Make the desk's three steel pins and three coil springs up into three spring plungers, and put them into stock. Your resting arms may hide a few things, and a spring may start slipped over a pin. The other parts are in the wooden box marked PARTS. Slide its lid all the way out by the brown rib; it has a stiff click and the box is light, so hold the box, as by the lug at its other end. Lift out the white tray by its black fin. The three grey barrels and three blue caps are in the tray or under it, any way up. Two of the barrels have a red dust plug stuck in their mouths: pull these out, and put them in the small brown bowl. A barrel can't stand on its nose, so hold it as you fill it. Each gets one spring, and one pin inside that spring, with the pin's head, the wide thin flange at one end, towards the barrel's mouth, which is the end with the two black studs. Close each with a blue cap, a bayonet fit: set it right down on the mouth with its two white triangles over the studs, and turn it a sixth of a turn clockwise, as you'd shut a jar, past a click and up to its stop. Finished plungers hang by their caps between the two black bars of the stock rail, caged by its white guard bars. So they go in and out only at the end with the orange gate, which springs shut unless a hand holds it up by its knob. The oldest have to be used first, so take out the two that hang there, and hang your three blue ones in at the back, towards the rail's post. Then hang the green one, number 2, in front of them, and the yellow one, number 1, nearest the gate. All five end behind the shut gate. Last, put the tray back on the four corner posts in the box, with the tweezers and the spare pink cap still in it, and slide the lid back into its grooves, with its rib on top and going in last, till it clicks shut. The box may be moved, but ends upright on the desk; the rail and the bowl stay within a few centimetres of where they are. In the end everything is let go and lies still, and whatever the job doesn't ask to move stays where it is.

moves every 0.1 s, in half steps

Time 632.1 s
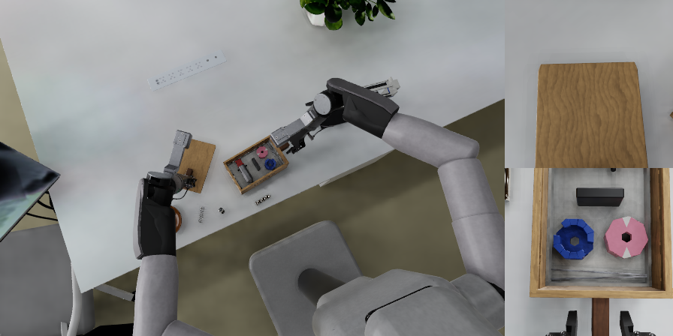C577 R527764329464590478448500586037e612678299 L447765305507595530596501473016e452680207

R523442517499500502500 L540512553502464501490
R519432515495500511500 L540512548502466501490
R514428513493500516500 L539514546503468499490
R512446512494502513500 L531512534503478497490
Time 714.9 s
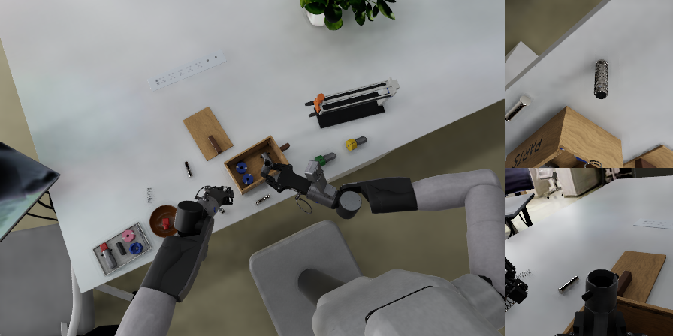C577 R508740304411518541545523586025e643702283 L480746291523587544405510530014e447654193

L556440532534508487490
L557442530534508487490
L558444528534506489490
L558444528534506489490
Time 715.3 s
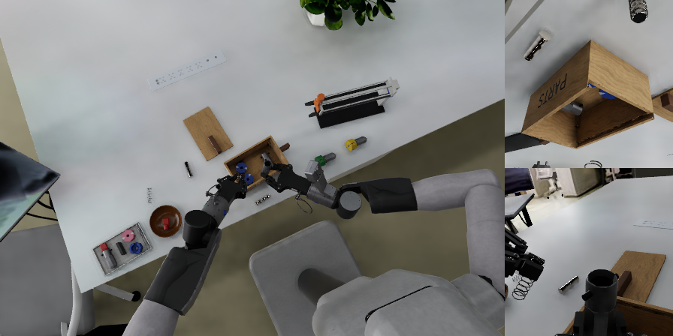C577 R508740304411518541545523586025e643702283 L493732300534568565408509538014e446656187

L558444528535506490490
L555446529535504490490
L558446528534506489490
L558446528533506491490
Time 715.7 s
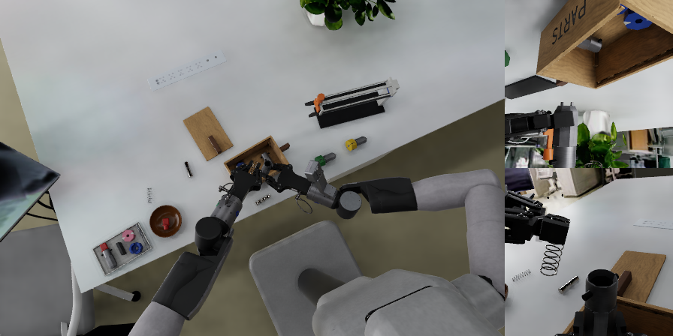C577 R508740304411518541545523586025e643702283 L504720307541545579410505543014e446659187

L558446528535504491490e501524513
L560446527535504490490e502528521
L538478513521502492490
L518508499508502497490
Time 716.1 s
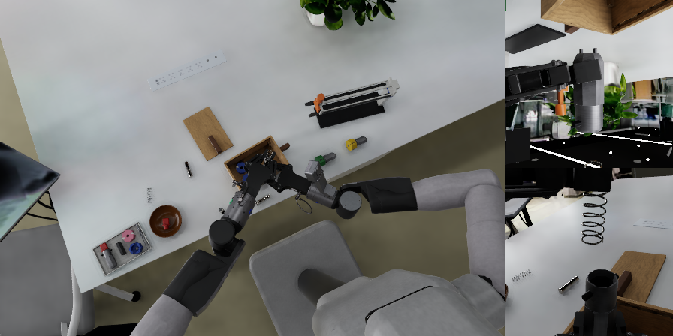C577 R508740304411518541545523586025e643702283 L513711311544527586411501546014e446662190

L505516498
L504516500503500499490
L504514500
L503512497
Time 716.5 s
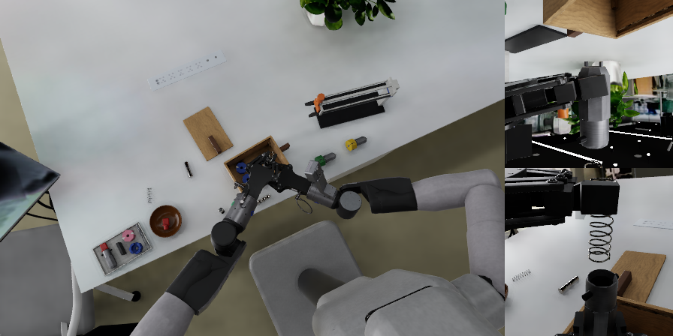C577 R508740304411518541545523586025e643702283 L514714311545525586411501546014e446664191

L501504498
hold
hold
L499504502
L499508502
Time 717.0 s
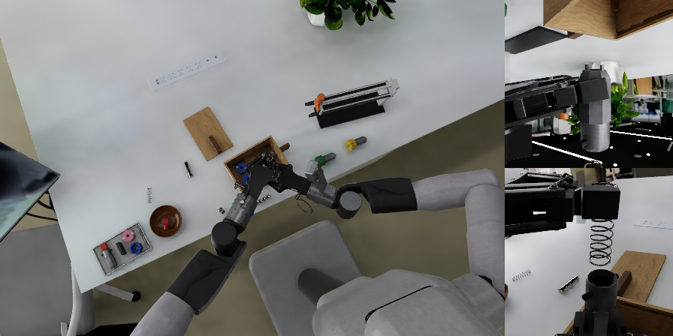C577 R508740304411518541545523586025e643702283 L514715311545525586411501546014e446664191

L497514501
L497516501
L500512500
L500512500
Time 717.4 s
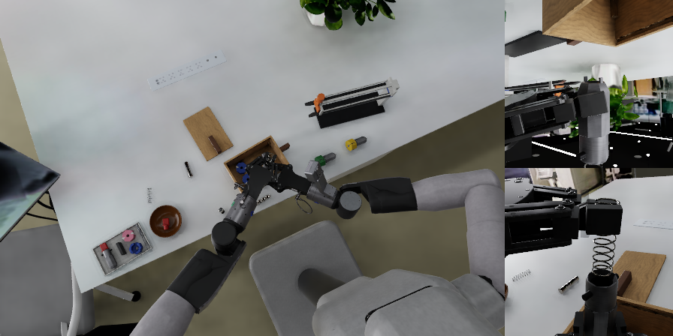C577 R508740304411518541545523586025e643702283 L514717311545525586411501546014e446665192

L498512499
L497516497
L499516497
L499516497
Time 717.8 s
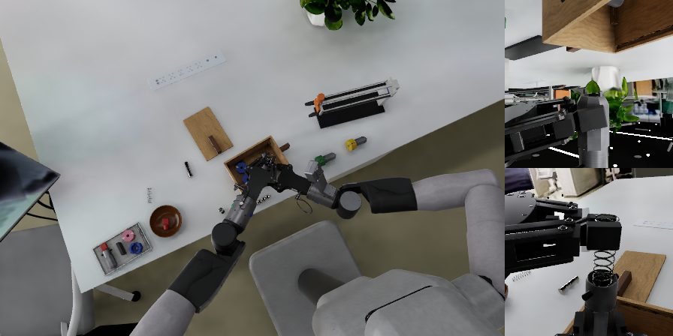C577 R508740304411518541545523586025e643702283 L514720311545525586411501546014e446666193

L499516497
L499512497
L499512497
L499512497
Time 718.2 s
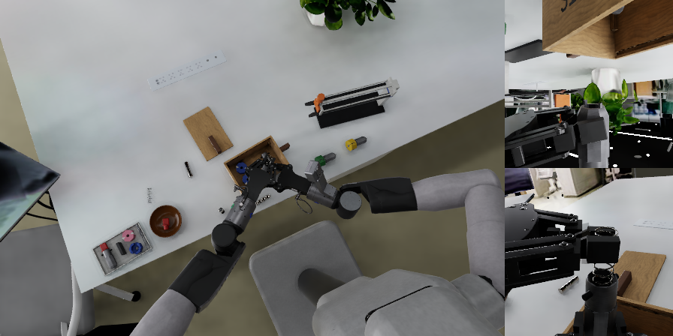C577 R508740304411518541545523586025e643702283 L513722310545524586411501546014e446667193

L499512497
L499512497
L499514497
L499512497
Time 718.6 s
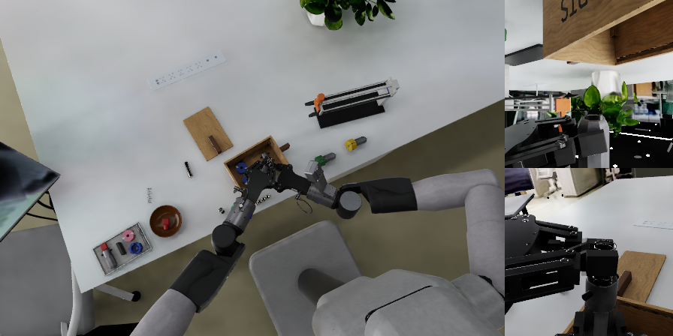C577 R508740304411518541545523586025e643702283 L513725310545525586411501546014e446667193

L498506499
hold
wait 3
R522506510
R546514520
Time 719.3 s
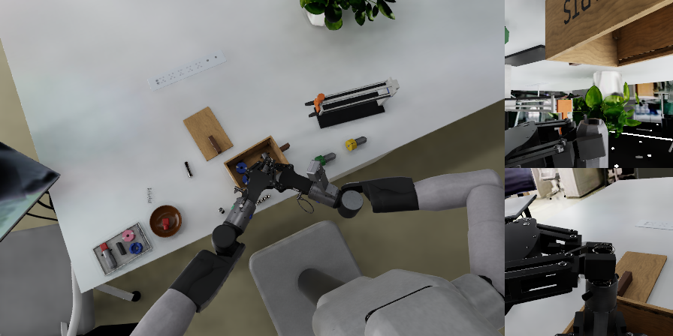C577 R510740304410516540543524587025e645702282 L514725309546524585412501547014e447667193

R563522530
R575530542499506497490 L485504504
R580536551498508495490 L480504506
R585538555499508493485 L475504506501494503490
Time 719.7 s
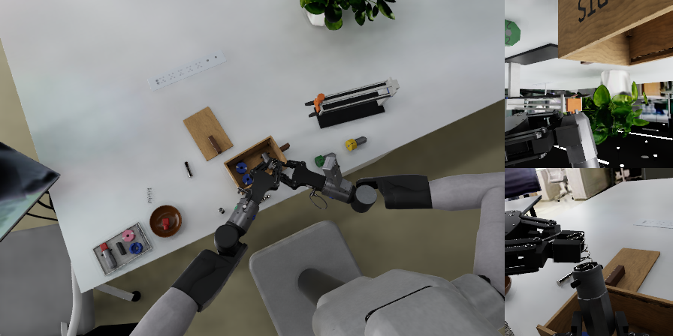C577 R521742307408515537540525588029e653698280 L517725309548524585413501549017e447668194

R588538559501510494484e548482476 L474504508501494503490
R582536552500508496483e544486476 L475504506501494503490
R571526538498504499483 L483504503499496502491
R567522532
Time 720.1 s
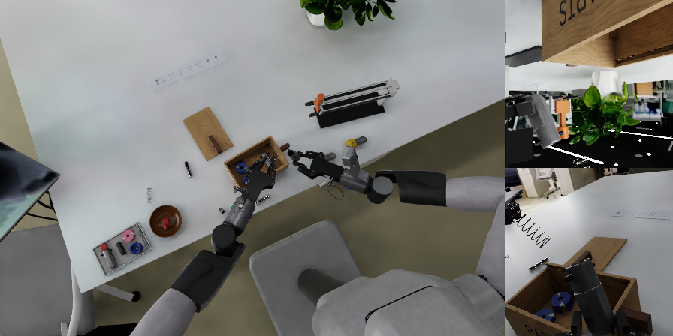C577 R536748316410517540543525587029e661694276 L513725310545524586411500546016e447668193

R567522532
R539514520 L500498500501500498519
R514506508 L500498500501500498519
L501500498500500500514
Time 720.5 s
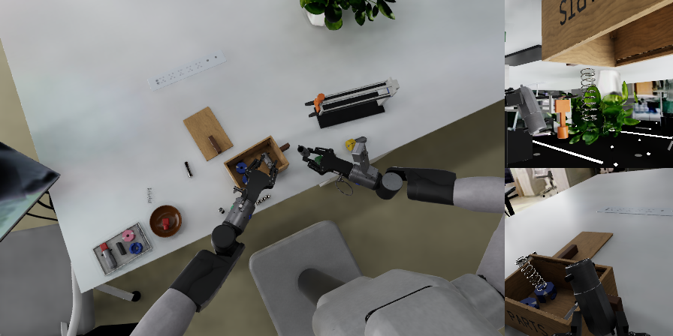C577 R543750319411518541544524586029e664692275 L513725310545524586411500546032e447668193

hold
hold
hold
hold
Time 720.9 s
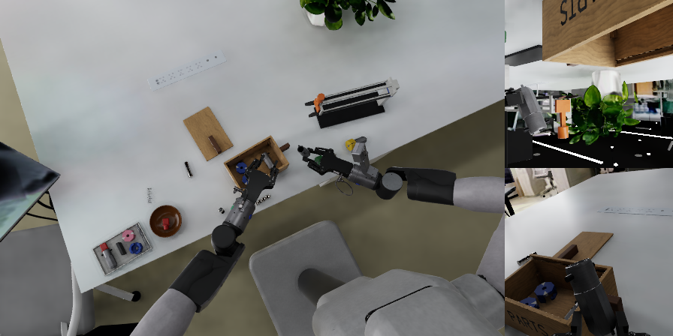C577 R543750319411518541544524586029e664692275 L513725310545524586411500546033e446667192

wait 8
L488488477
L475474454
L473482453487496490495
L479494464475492482495
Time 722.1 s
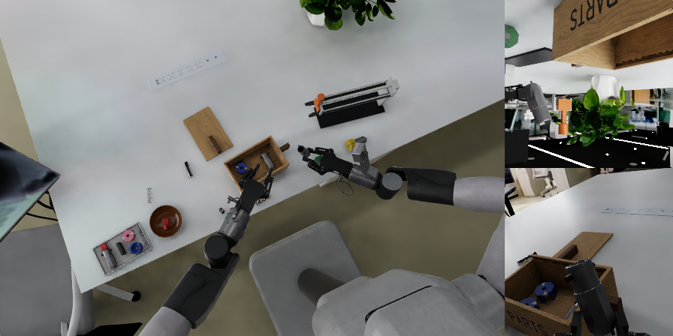C577 R543750319411517541544524586029e664692275 L509723301544528585411508544031e446665184

L488504477473490481500
L494508489474488480500
L497514492472488479500
L496514494471488481500
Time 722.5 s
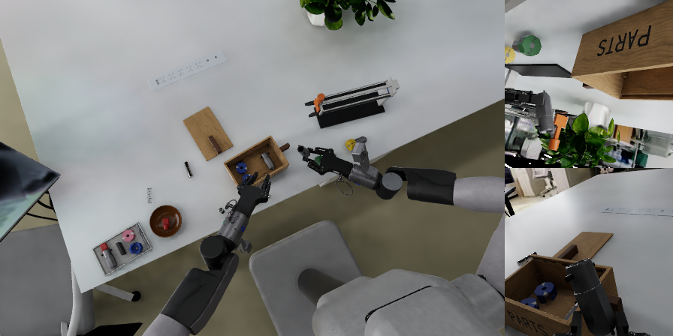C577 R543750319411517541544524586029e664692275 L508727298542539582410528533029e446664180

L495514496471486481500
L495512496473486481500
L496514494472486483500
L496514494472484483500
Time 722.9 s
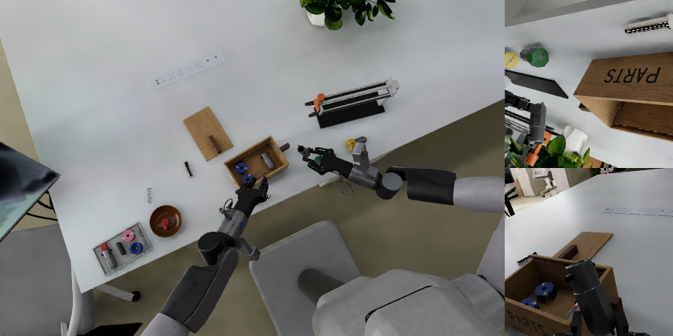C577 R543750319411517541544524586029e664692275 L506732296539553576413548512029e446663181

L498512495474482484500
L498514495474482484500
L500514496474482484500e499510506
L497516497474480484500e501510507
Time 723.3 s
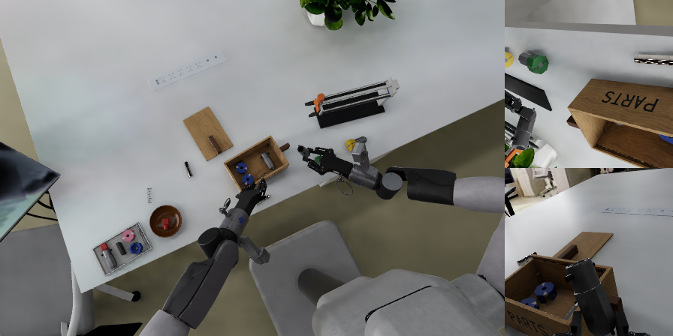C577 R543750319411517541544524586029e664692275 L505735294536563569419558489029e446664182

L497518492474478484500
L497520492473478486500
L498518495475478487500
L495516496475476487500
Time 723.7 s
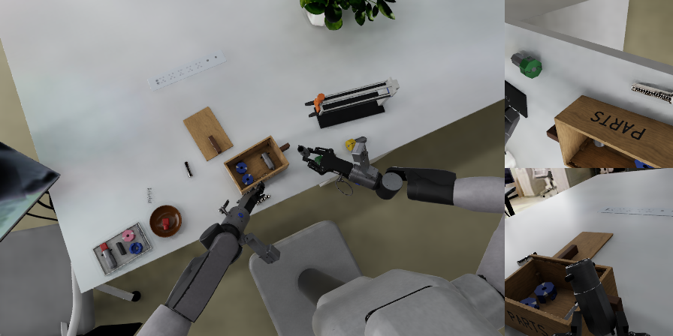C577 R543750319411517541544524586029e664692275 L504740291532573561430562463029e446664185

L495516496475474487500
L495516496476474489500
L495518496476474489500
L496518494476474489500
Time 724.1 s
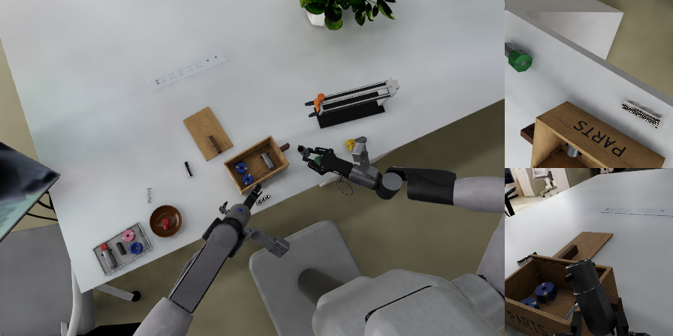C577 R543750319411517541544524586029e664692275 L503744289527581552446558439029e446665189

L496520494478474490500
L496520494477472492500
L496520494476470494500
L498518495477472492500
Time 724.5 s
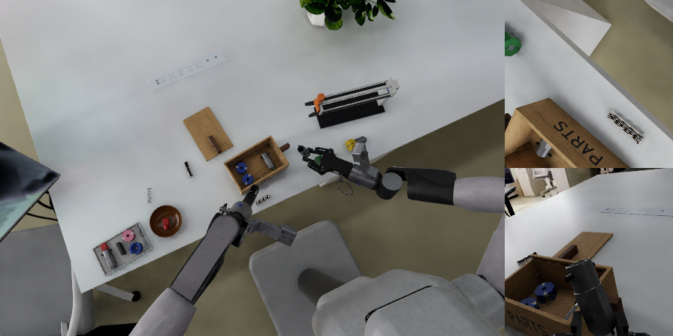C577 R543750319411517541544524586029e664692275 L502748287522588542464548420029e446666193

L498518495479470493500
L495520496480468495500
L499520493478470495500
L497520492477470497500
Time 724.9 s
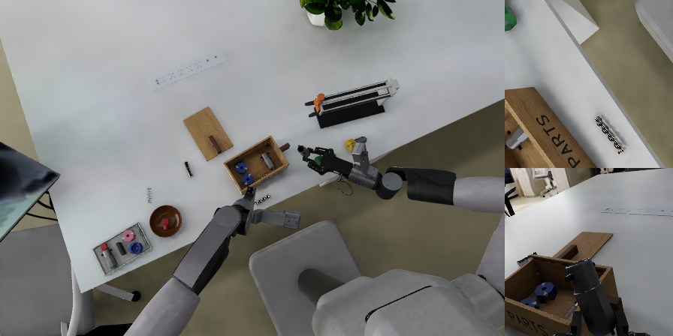C577 R543750319411517541544524586029e664692275 L501752285517593532486534407029e447667198

L496518494481468498500e508522526
L498520495481468498500e508524526
L501522492479468497500
L499520493480468500500
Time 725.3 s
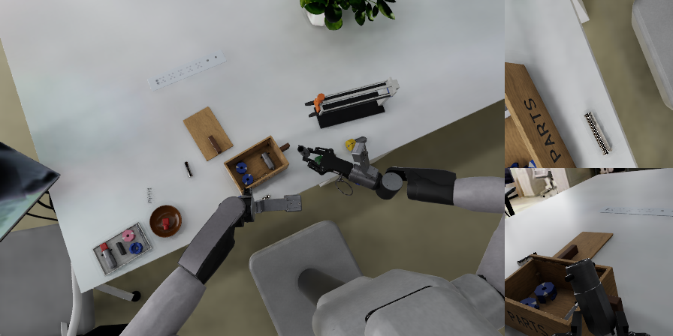C577 R543750319411517541544524586029e664692275 L500756284511597522507522403029e449670203

L498520495482468501500
L498520495481466503500
L499518493483468503500
L502514495488474503500
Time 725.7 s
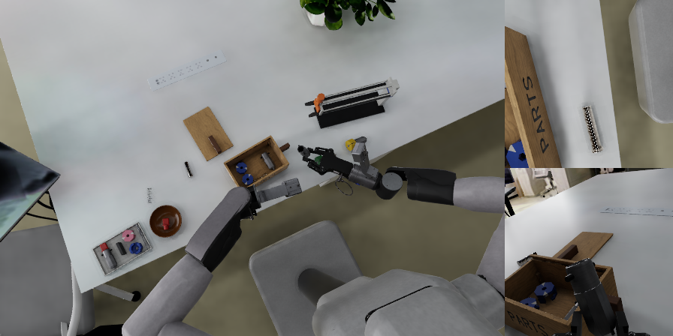C577 R543750319411517541544524586029e664692275 L499760282504599510532508406029e452673210

L502514496490480502500
L499514497490480502500
L497514497489478504500
L500512496489478504500
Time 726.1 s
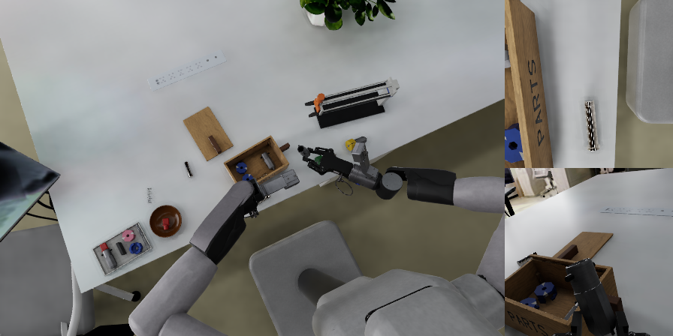C577 R543750319411517541544524586029e664692275 L498763280501600503547502412029e454675214

L503508499495486502500
L503504503
hold
hold
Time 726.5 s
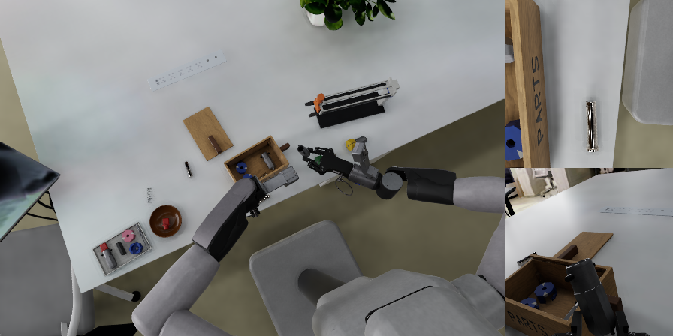C577 R543750319411517541544524586029e664692275 L498764280500600501550501413029e455677216

hold
L517516510
L532532517
L537540514
L529536513
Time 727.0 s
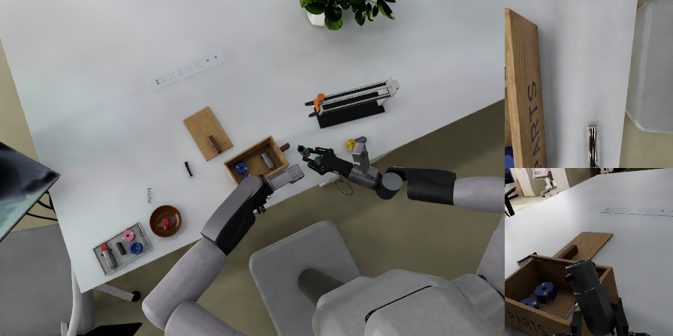C577 R543750319411517541544524586029e664692275 L504770283500600502550502414029e458681219

L524530511498498499500
L518524508
L511522505
L504520502
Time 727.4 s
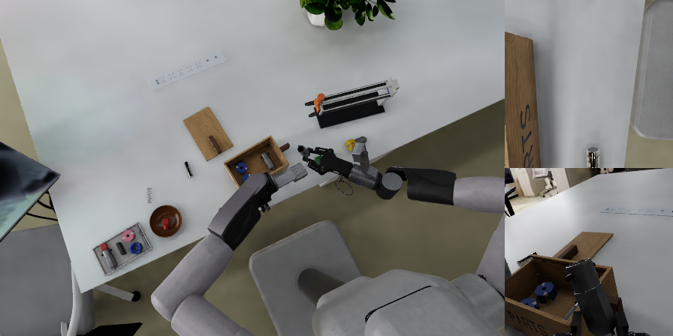C577 R543750319411517541544524586029e664692275 L506774285500600501551501414029e461684222

L502518501e504498506
L502512501e501492507
L497508503
L498510504
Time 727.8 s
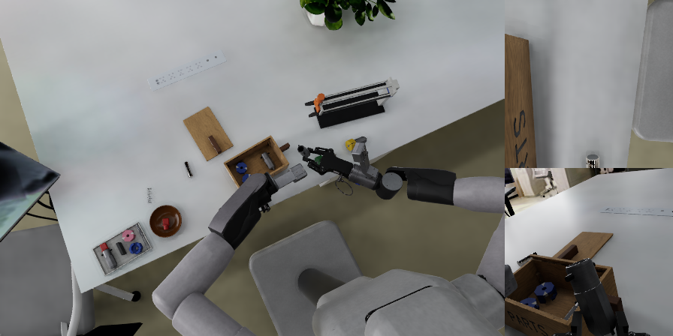C577 R543750319411517541544524586029e664692275 L507777285500600501551501414029e462684223

L499514502
L501512498
L501506498500500500471
L500502500500500500471
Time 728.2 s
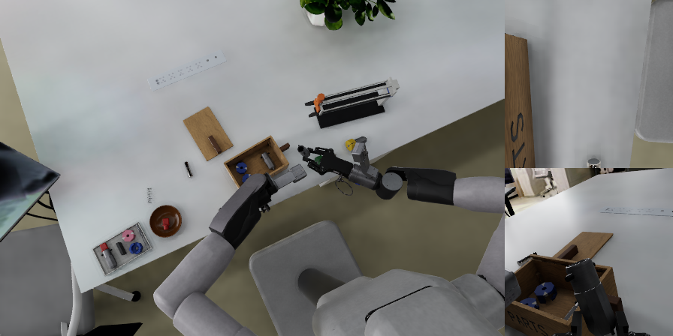C577 R543750319411517541544524586029e664692275 L507779285500600501551501414013e462685223

L500502500500500500484
L500502500500500500491
L500500500500500500491
L500500500500500500491
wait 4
R482496492 L500478500
R463490484 L500454500
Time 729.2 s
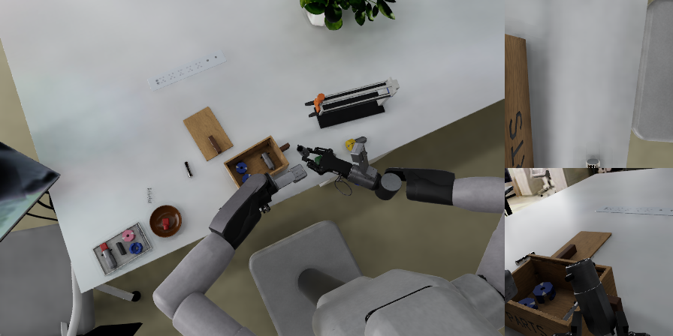C577 R541750319411518542545524586029e663693275 L507776284500600500551500414011e461684222

R448482475 L492434507503506499491
R443480475 L486426511508512497491
R447482476 L484432511508512497491
R446480474 L478434510510518498491
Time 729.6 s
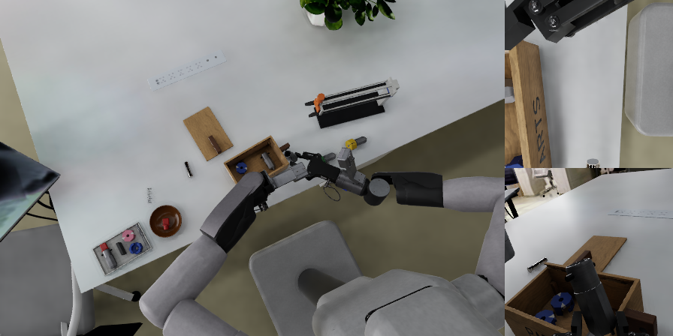C577 R531748314411518542545524586029e659696277 L505763285503600504544502410011e457675220

R441478471 L472432514514526498491
R450480475 L473446512512520499491
R447480476e473526501 L475446513512520499491e483452475
R442480474e465532500 L475438513514526498491e480450467
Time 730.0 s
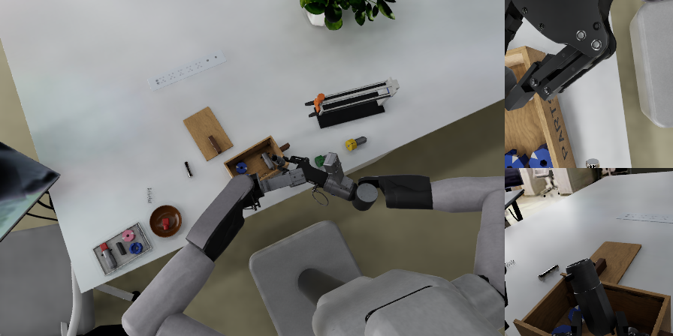C577 R520744310411518542545524586029e653700279 L501752288507599512527510404011e453666215

R451482474 L475448513512518499491
R451484474 L478454510511518500491
R442482474 L483450510515526500491
R451480478 L484458511513518499491
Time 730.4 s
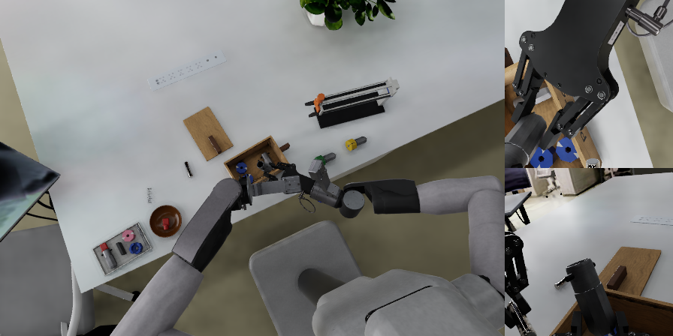C577 R510741304411518541545525586029e646705279 L497742290511597520512519403011e450660208

R478488490 L487462510513520499491
R496498500 L490456513517530501491
L490454513519530502491
L494460513520530500491
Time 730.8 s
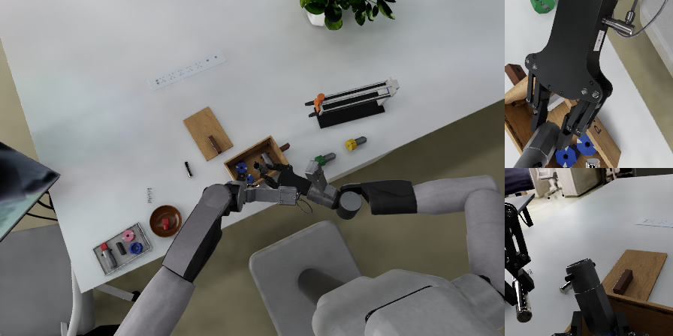C577 R509741304411518541544525586029e644706280 L496735292516595529492530405011e448658202

L501468513521530503491
L502472514523528503491
L510478511523530503491
L510482511522528505491
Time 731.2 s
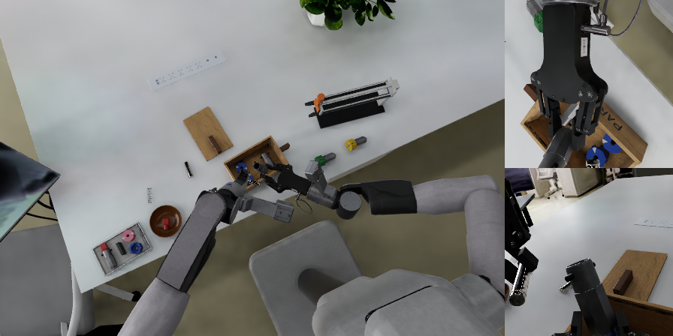C577 R508741304411518541544524586029e644706280 L497730295521590539470544415011e447658197

L511484509522528505491
L511484509524528506491
L511486509523528508491
L514488508523528508490
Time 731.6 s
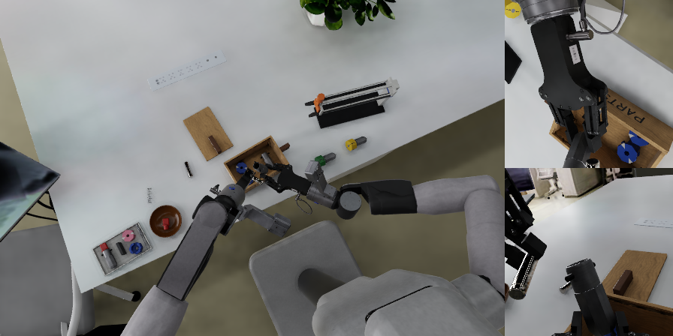C577 R508741304411518541544524586029e644706280 L499726298526583550451556433011e446658194

L512488508523526508490
L512490508522526510490
L514488508522526510490
L515488507522524510490
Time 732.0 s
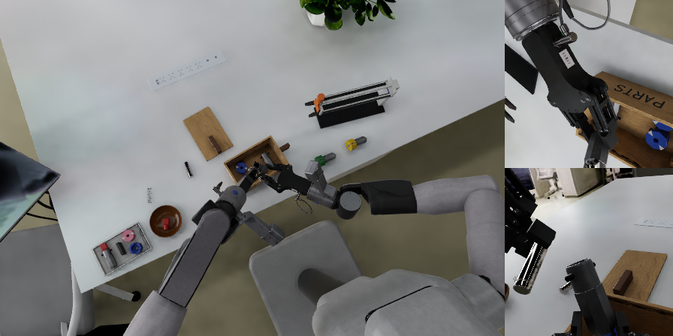C577 R508741304411518541544524586029e644706280 L502723301530575558435561454011e446659191

L512488508524524511490
L513490506526524511490
L513490506526522511491
L515490507523522512491
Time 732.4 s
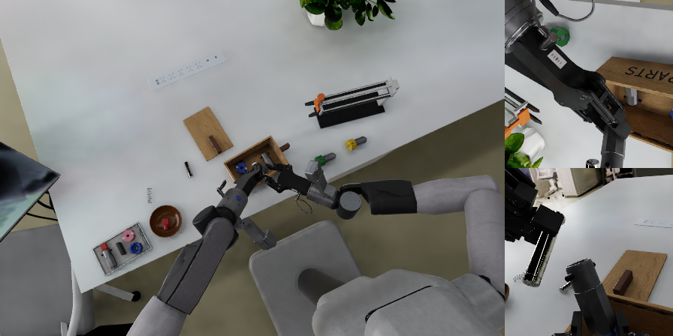C577 R508741304411518541544524586029e644706280 L504721303534567566425561476011e446660189

L514488508525520513491
L514488508527520514491
L513490506524520515491
L513490506526518516491
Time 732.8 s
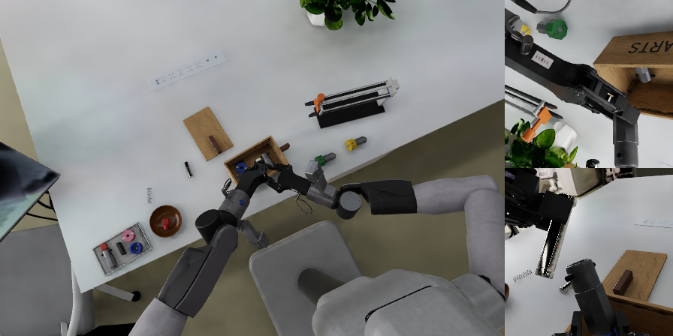C577 R508741304411518541544524586029e644706280 L507718305538557573415553503010e446661188

L514488508528518515491e500516491
L515490507526518516491e501518494
L514488508526514516491
L514486508528514517491
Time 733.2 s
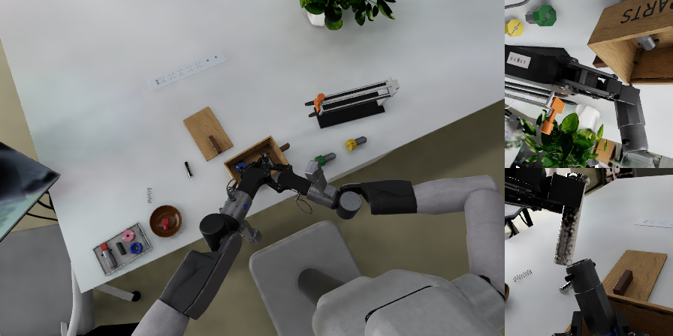C577 R508741304411518541544524586029e644706280 L509715308540546579411538523010e446663187

L515486507528516517491
L514488508528514517491
L514490508527512519491
L514490508527512519491
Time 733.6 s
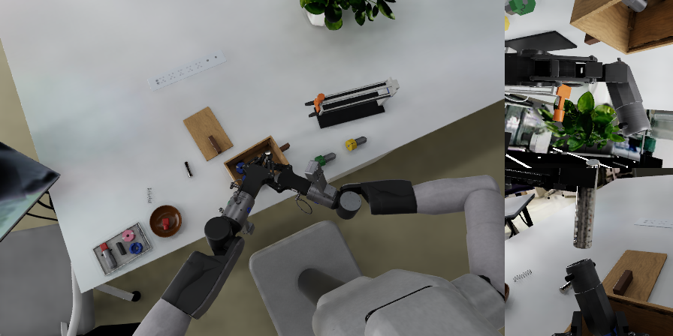C577 R508741304411518541544524586029e644706280 L511712310543536583410521537010e446664187

L516488509527510519491
L514490508529510519491
L508504501517506512491
L501518498505502502491
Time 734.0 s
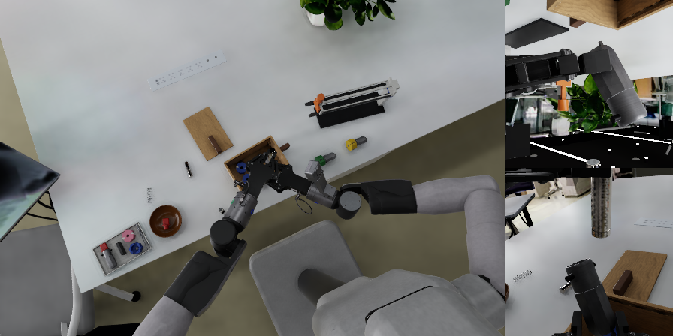C577 R508741304411518541544524586029e644706280 L514710311545525586411502546011e446665189

L499518497
L499518497501500503491
L502516496
L499514497502500501491
